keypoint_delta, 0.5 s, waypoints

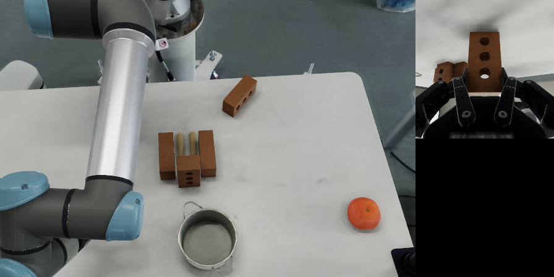R -205 890 304, 27 71 65, -92 -1 39, 53. Camera 973, 2 88 47, 100 -2 0

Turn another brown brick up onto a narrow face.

R500503500468499514532500486
